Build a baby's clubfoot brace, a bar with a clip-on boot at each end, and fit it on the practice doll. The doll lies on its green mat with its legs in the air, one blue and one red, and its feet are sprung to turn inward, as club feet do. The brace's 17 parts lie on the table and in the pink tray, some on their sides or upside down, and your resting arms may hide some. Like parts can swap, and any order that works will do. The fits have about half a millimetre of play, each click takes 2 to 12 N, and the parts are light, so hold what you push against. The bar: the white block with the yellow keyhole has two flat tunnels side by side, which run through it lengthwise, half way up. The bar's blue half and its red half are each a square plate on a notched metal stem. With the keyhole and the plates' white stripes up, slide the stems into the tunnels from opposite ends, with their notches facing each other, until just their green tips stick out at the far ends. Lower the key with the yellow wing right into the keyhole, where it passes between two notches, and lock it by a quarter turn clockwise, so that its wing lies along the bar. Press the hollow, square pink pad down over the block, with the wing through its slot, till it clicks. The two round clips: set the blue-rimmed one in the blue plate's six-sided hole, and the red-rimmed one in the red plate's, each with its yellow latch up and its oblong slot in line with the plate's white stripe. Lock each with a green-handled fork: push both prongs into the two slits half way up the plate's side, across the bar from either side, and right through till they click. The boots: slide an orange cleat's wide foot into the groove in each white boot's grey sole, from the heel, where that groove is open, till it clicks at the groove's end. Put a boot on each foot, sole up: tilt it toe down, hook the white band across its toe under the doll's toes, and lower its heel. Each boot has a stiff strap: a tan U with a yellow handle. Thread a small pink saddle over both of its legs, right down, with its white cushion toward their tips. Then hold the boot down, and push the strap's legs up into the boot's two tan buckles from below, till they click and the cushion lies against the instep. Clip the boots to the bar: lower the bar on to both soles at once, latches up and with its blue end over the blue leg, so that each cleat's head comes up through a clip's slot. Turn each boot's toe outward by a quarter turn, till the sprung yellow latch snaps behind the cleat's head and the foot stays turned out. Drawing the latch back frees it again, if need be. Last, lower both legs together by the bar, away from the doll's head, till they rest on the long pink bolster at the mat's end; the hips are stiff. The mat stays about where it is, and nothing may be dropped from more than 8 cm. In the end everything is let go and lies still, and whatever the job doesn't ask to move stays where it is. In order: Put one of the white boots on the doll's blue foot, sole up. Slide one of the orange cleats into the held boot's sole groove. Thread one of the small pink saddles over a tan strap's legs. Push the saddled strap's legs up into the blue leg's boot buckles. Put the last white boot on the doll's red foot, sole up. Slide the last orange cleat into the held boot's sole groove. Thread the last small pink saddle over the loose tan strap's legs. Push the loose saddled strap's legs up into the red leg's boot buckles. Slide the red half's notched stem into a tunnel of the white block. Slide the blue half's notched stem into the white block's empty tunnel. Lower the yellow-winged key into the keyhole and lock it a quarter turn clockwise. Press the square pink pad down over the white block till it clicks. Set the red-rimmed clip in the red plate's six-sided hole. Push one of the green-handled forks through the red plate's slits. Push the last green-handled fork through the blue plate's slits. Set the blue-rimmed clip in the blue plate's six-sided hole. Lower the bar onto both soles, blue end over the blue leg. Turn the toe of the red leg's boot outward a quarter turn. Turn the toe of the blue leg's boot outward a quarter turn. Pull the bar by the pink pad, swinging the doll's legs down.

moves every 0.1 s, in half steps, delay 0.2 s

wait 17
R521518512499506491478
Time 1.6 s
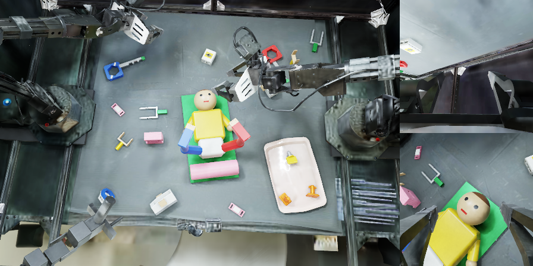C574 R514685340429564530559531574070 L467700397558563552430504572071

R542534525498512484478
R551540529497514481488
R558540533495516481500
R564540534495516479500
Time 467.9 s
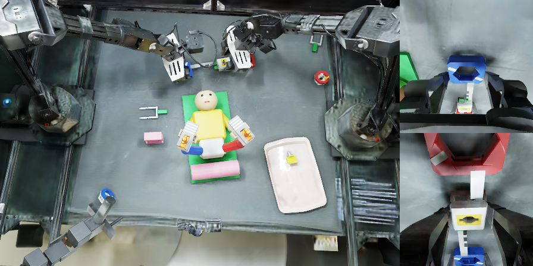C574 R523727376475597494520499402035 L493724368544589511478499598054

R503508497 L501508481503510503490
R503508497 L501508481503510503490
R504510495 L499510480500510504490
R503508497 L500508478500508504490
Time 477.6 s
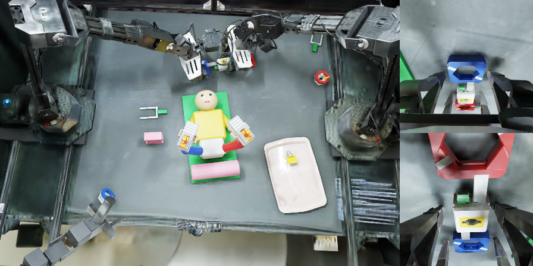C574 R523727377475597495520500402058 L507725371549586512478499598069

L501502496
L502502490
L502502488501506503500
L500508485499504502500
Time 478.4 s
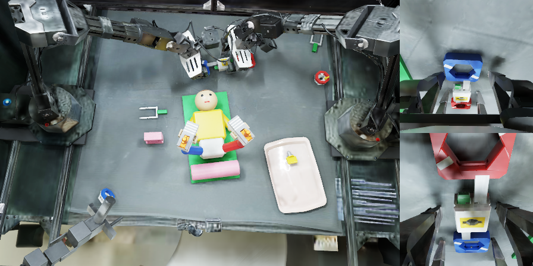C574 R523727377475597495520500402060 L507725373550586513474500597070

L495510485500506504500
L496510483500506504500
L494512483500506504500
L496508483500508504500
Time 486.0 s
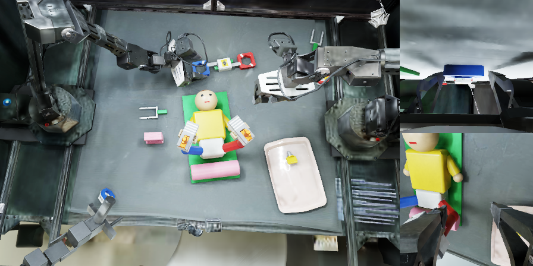C574 R543684325470595503594529519048 L507724372585550519478500598070

R511498461511460498500 L496510477502506501500
R512500464512460496500 L498508478502506501500
R513498466512460496500 L499508476504508501500
R513498466511458498500 L496508477504508501500
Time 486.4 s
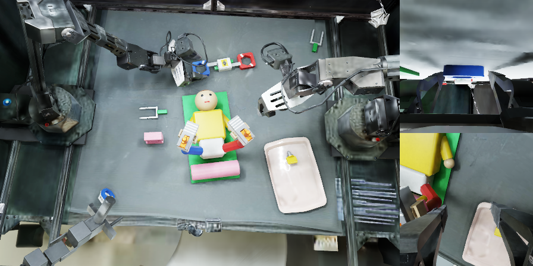C574 R546686319474596503587522544048 L507725372585550519478501597070

R513498466511458498500 L496508477503508503500
R514500469511460498500 L496510477503508503500
R512498468511460498500 L499508476504508501500
R514498469511458498500 L498508478502508501500
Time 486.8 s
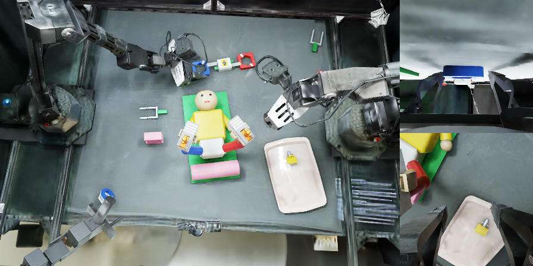C574 R550688313477597505573514567048 L506725372584550519478500597070

R514498469510458497500 L499506476502508501500
R515498472510458497500 L499506476502508501500
R515498474510460497500 L499506476502508501500
R515498474511460498500 L499506476502508501500
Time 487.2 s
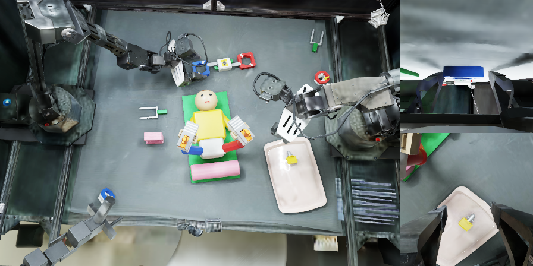C574 R554690309479598507554505584048 L506725372584550519478500598070

R515498474511460498500 L498506478502508501500
R514496475510458497500 L498506478502508501500
R516498476510458497500 L498506478502508501500
R517498479510460497500 L497506480502506501500
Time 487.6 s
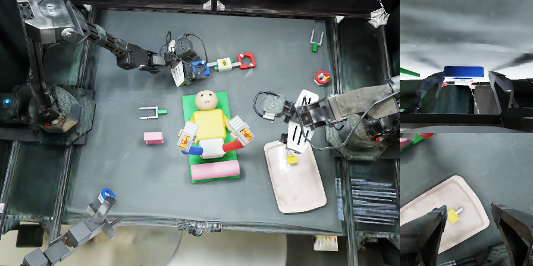C574 R557691305481598510531496595048 L506725372584550519478500598070

R516498476510460497500 L498508478502506501500
R515498478510460495500 L499506480502506501500
R515496478510460495500 L498506478502508501500
R516498481510460497500 L499506476502508501500
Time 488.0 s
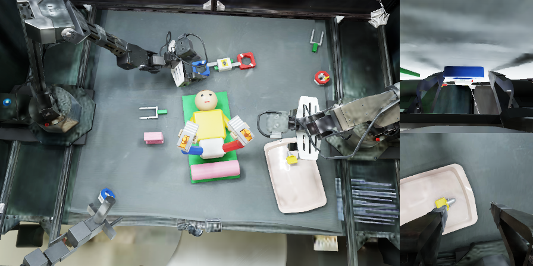C574 R561692302482598513505487599048 L506725372584550519478500598070

R514498480510460497500 L498506478502508501500
R514500482510460495500 L498508478502506501500
R514500482510460495500 L500506478502506501500
R514502482511460494500 L500504478502506501500
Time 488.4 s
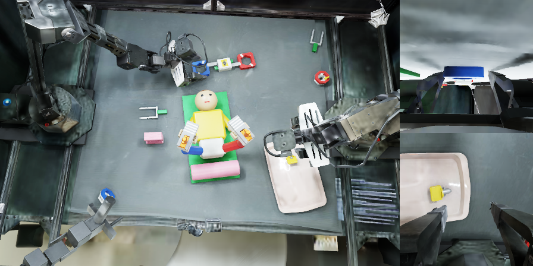C574 R565693300483597517479480596048 L506725372584550519478500598070

R512502481511460494500 L499506476502508501500
R509504482512462492500 L498506478502508501500
R508508480513462490500 L498506478502508501500
R507512481513462488500 L498506478502508501500
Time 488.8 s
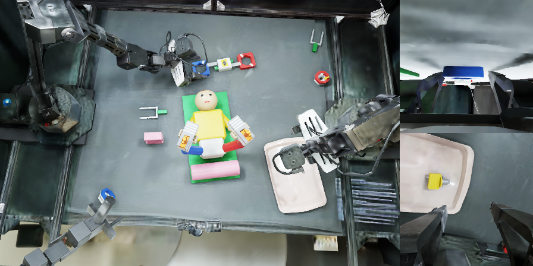C574 R568694298483596521454474585048 L506725372584550519478500598070

R505514481515462489500 L500506478502508501500
R505516481515464489500 L500506478502506501500
R506516479516464487500 L500506478502506501500
R504518478515464484500 L500506478502506501500
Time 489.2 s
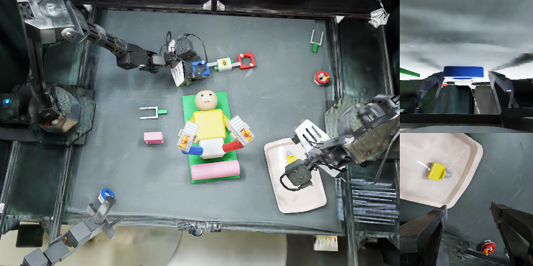C574 R570697296484595526434470569048 L506725372584550519479500598070

R502520477515464484500 L499506476502508501500
R501520477517466485500 L498506478502508501500
R499520476517466485500 L499506476502508501500
R498518473517466485500 L500506478502506501500
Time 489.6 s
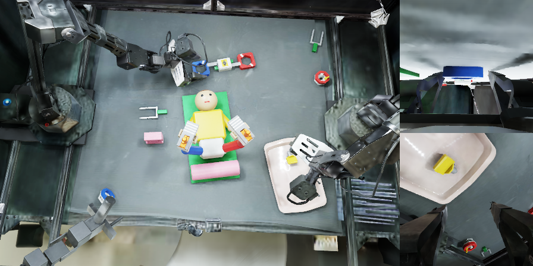C574 R572701294487593534417471548048 L506725372584550519478500598070

R496518471515466484500 L500506478502506501500
R496520471515466484500 L499506476502508501500
R496520471515468484500 L498506478502508501500
R497512475508480490500 L499506476502508501500
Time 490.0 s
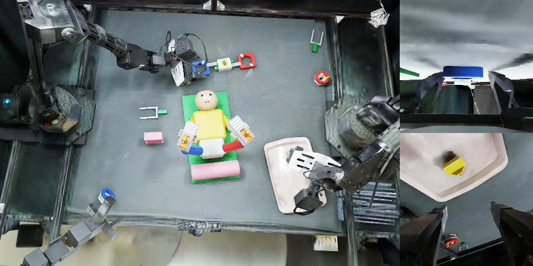C574 R574706292489590543406477525048 L506725372584550519478500598070

R497508475507482492500 L499508476502508501500
R496510477507480492500 L501506477502508501500
R496510477508480490500 L498506478502506501500
R497506481504488495500 L500506478502506501500
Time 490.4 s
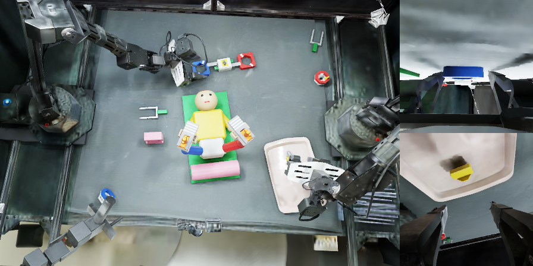C574 R574709290490586549402483509048 L506725372584550519478500598070

R495504481503488497500 L499506476502508501500
R497506480505486493500 L498506478502508501500
R498508478507482492500 L499506476502508501500
R498508478505484493500 L501506477502508501500
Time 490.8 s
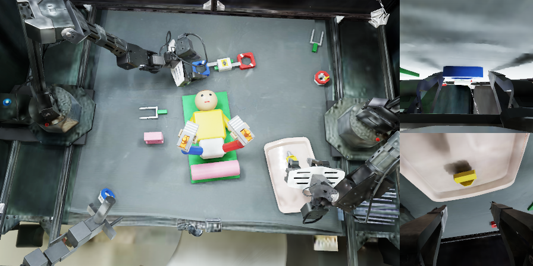C574 R575711289489584553401488498048 L506725372584550519478500598070

R498504482501492496500 L499508476502508501500
R495498485 L501506477502508501500
R493496484 L500506478502506501500
R493496484 L501506477502506501500
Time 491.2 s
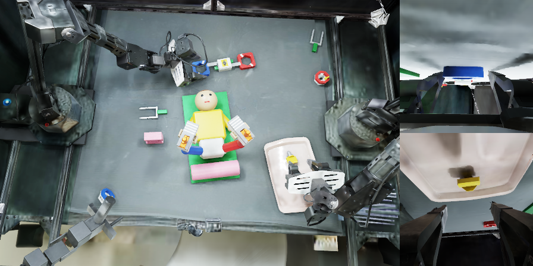C574 R575713289489582556401493490048 L506725372584550519478500598070

R495496485 L500506478502508501500
R495496485 L498506478502508501500
R495496485 L499506476502508501500
R494496487 L500506478502506501500
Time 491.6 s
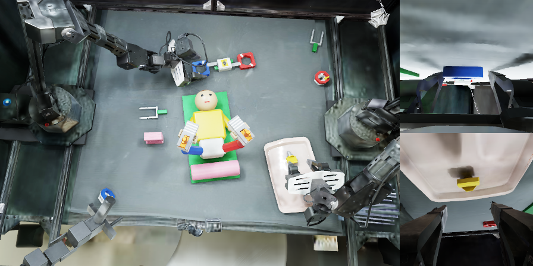C574 R575713288489582556401493490048 L506725372584550519478500598070

R495496485 L501506477502506501500
R496498488 L500506478502508501500
R497498490 L498506478502508501500
R497498490 L498506478502508501500
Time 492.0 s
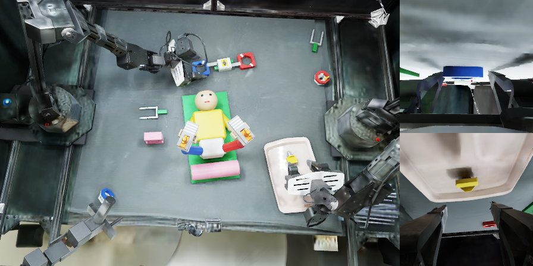C574 R575713288489582556401493490048 L506725372584550519478500598070

R498498493 L499506474502508501500
R499498491 L499506476502506501500
R499498491 L498506478502506501500
R497498490 L499506476502508501500
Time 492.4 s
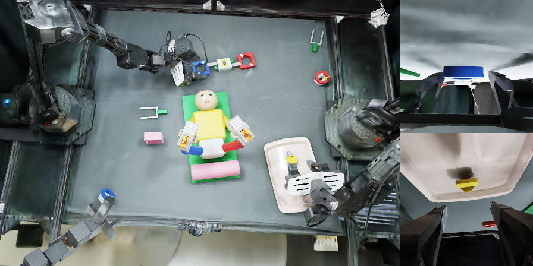C574 R575713288489582556401493490048 L506725372584550519478500598070

R497498490 L499506476502508501500
R499498491 L499506476502508501500
R497498490 L499506476502508501500
R497498490 L499508476502508501500
R499498491 L501506477502508501500
R497498490 L499506476502508501500
R500502489501492496500 L499506474502508501500
R501508487507486494500 L502504473503508499500
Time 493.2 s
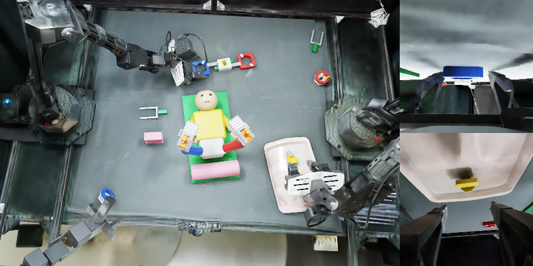C574 R575713288489582556401493490048 L506725372584550519478500598070

R502512488510482491500 L501504470503508499500
R501510487509484493500 L500506468503508499500
R499504491506490496500 L499506470504510500500
R498502493 L499508470504510501500
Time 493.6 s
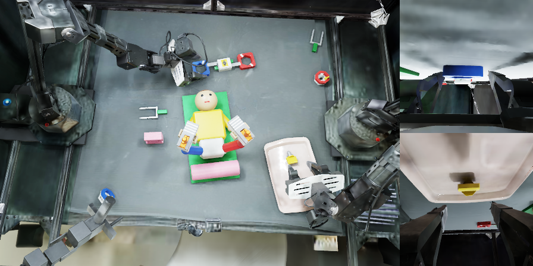C574 R576715287488580559402498482048 L506725372585550519478501597070

R497500497 L498508471504510501500
R498498495 L498508471504510501500
R500498496 L501508470502510501500
R498498495 L500508472502508501500
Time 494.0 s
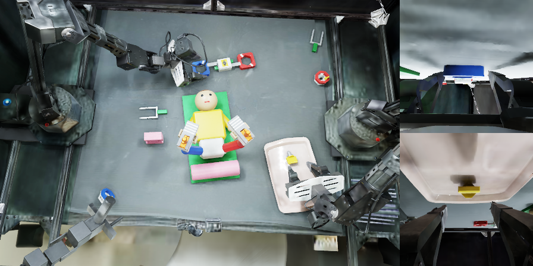C574 R576715286487579560402500479048 L506724372585549519478500598070

R500498496 L500508472504508501500
R498498495 L501508470504508501500
R498498495 L499508470502510501500
R498498495 L499508470502510501500
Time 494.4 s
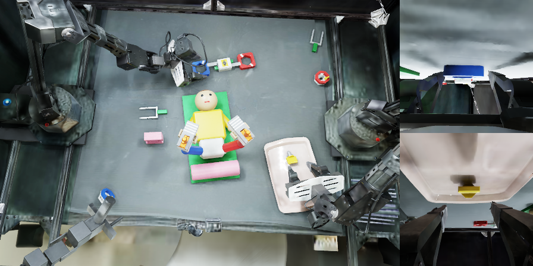C574 R576715286487579560402500479048 L506724372585549519478500597070

R498498495 L498508473502508501500
R498498495 L498508473502508501500
L498508473501508503500
L499508474502508501500
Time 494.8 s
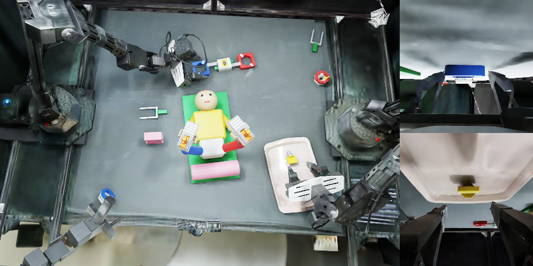C574 R575715286487579560402500479048 L507724372585549519478500598070

L498508473502508501500
L498508473502508501500
L498508473504508501500
L499506474502508501500
L500508472502510501500
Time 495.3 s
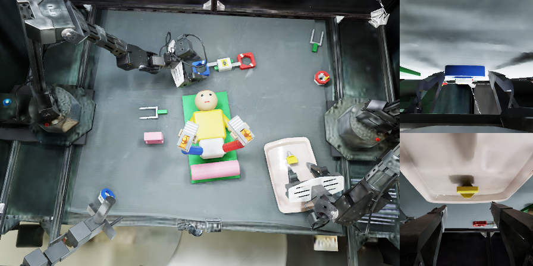C574 R575715286487579560402499479048 L507725372585549519478500598070

L500508472502510501500
L499508474502508501500
L499508474502508501500
L499508476502508501500
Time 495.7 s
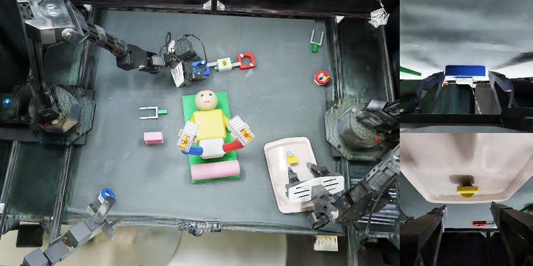C574 R575715286487579560402500479048 L507725371585549519479500598070

R498514510500502500500 L499508476502508501500
R495526519499504502500 L497508475502508501500
R495526524502506501500 L499508476502508501500
R498526532503506499500 L499508474502508501500
R500524532504506500500 L498508473501508503500
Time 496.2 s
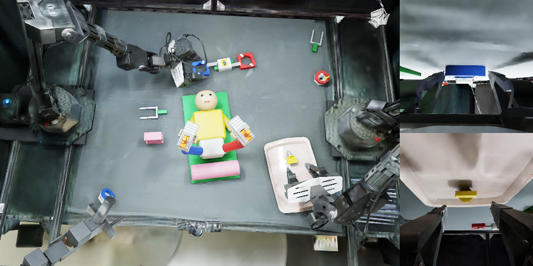C574 R575717286486580559402499479048 L507724371585549519479500598070

R501522530504506500500 L499508476502506501500
R501516524 L499506476502508501500
R503514525 L499506474502508501500
R501516524 L499506474502508501500
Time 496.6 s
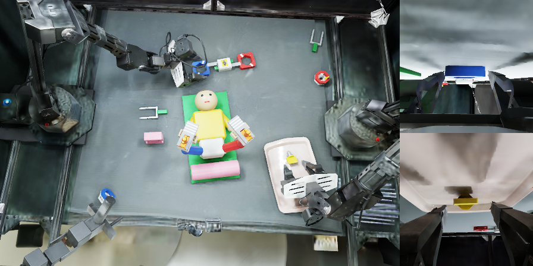C574 R574721288487579560402499481048 L506725371585549519479500598070

R501518524 L499506476502508501500
R503516525 L499506476502508501500
R504512523 L497508475502508501500
R503508519 L499506474502508501500
